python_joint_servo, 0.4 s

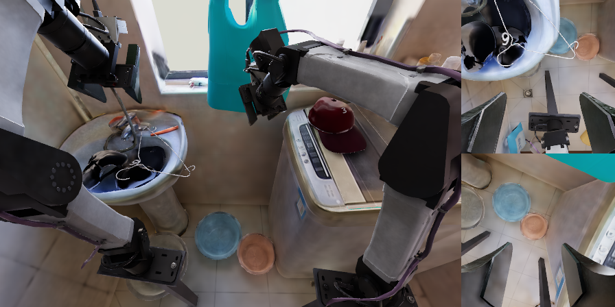R joints 36 108 103 -47 6 5, 391 -7 671, 55 27 -79, 46 -89 3, 60. L joints 15 83 111 -85 6 11, 273 330 801, 54 4 -84, 4 -100 -2, 87. Camera -107 5 1034, 68 11 -73, 13 -99 -3
right.servo_j([0.627, 1.882, 1.796, -0.828, 0.107, 0.095])
right.gripper.move(0.060)
left.servo_j([0.264, 1.453, 1.937, -1.488, 0.106, 0.192])
left.gripper.move(0.087)

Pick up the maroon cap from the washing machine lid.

right.servo_j([0.497, 1.737, 1.717, -0.896, 0.036, 0.030])
